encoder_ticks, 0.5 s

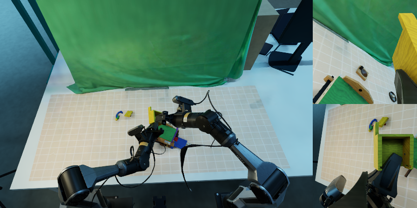R joints 38 84 -81 19 48 31, 295 -3 299, 41 61 -68, 14 -78 -62, 80. L joints -62 84 -39 -60 -48 -2, 321 45 225, 93 -30 -19, -9 -71 70, 3. Camera -112 33 1027, 56 0 -83, -2 -100 -2
2480,2999,1126,2260,2591,2402,80,1343,3003,1601,1367,1504,2027,3

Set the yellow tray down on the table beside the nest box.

2480,2999,1126,2260,2591,2402,81,1292,2971,1627,1380,1475,1988,0
